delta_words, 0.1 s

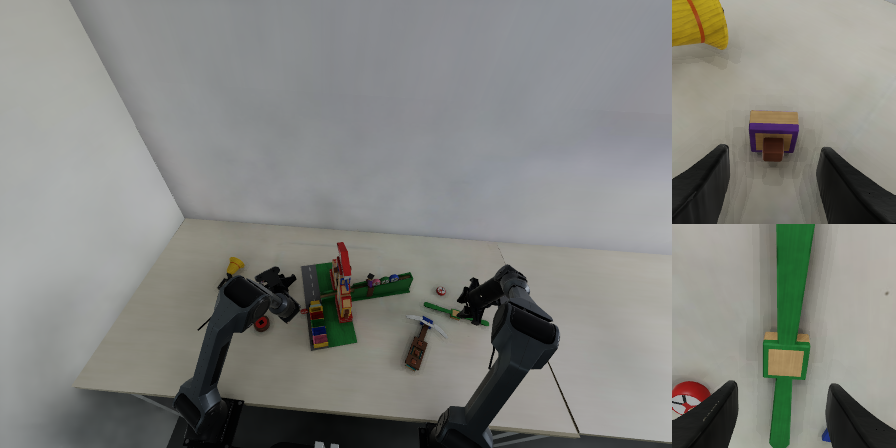R 462 848 426, -24 97 8, -31 0 -95, 50. L -222 870 533, -51 50 70, 81 1 58, 50. Camera 906, 2 72 69, 100 -3 0

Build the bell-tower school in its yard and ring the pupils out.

R down 7 cw 1 open 1 L right 0 tipaway 0 open 1
